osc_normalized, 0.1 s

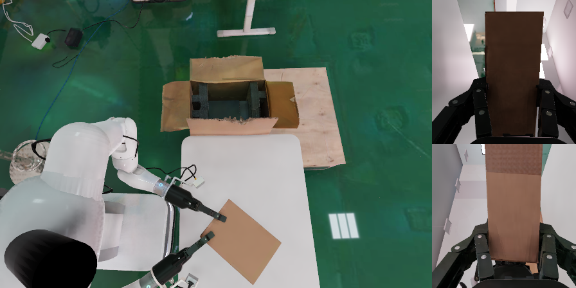R 304 15 178, 79 62 1, 0 1 -100, 47. L 346 72 178, 92 -39 0, 0 0 100, 45. Camera 320 61 1122, -1 31 -95, 100 4 0

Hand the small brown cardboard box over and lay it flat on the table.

[0.000, 0.000, 0.000, 0.000, 0.000, 0.000, 0.95, 0.000, 0.000, 0.000, 0.000, 0.000, 0.000, 0.94]
